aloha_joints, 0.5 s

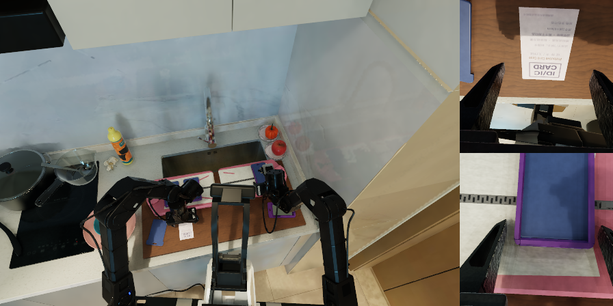R joints 28 113 -56 -39 -16 -1, 463 -135 46, 72 18 -67, 25 -97 0, 77. L joints -36 98 -62 34 15 -47, 258 180 65, -1 0 -100, 22 -98 0, 71. Camera -104 2 1071, 57 1 -82, 4 -100 1
[-0.635, 1.710, -1.089, 0.602, 0.258, -0.814, 0.77, 0.488, 1.978, -0.985, -0.684, -0.274, -0.014, 0.83]

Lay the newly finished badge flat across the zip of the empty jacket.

[-0.635, 1.710, -1.089, 0.602, 0.258, -0.814, 0.75, 0.494, 1.911, -1.027, -0.543, -0.276, -0.003, 0.83]
